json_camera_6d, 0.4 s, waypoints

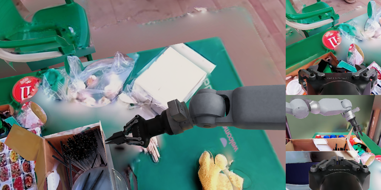R -99 134 755, -92 32 23, -19 -87 46, 5. L -566 72 940, 19 -10 98, 96 24 -16, 102. Camera 1020, 0 -47 -88
{"right": {"position": [-0.099, 0.134, 0.755], "rotation": [-0.345, -0.380, -0.858, -0.190, -0.867, 0.461], "gripper": 0.005}, "left": {"position": [-0.566, 0.072, 0.940], "rotation": [0.213, -0.967, -0.141, 0.958, 0.235, -0.162], "gripper": 0.102}}

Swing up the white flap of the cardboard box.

{"right": {"position": [-0.111, 0.134, 0.752], "rotation": [-0.345, -0.379, -0.859, -0.188, -0.868, 0.459], "gripper": 0.005}, "left": {"position": [-0.566, 0.072, 0.940], "rotation": [0.213, -0.967, -0.141, 0.958, 0.235, -0.162], "gripper": 0.102}}
